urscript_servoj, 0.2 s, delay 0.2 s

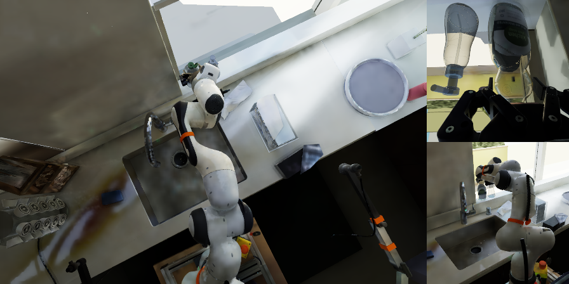R joints -37 46 23 -70 4 159 -28, 862 -307 274, 74 -3 -67, 5 100 1, 70. Camera 384 -181 1332, 13 -6 -99, -44 -90 0
servoj([-0.6423, 0.8115, 0.4019, -1.2150, 0.0671, 2.7827, -0.4968])
rq_move(51)

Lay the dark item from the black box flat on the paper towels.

servoj([-0.7129, 0.7055, 0.4464, -1.3871, 0.0970, 2.8361, -0.5251])
rq_move(14)
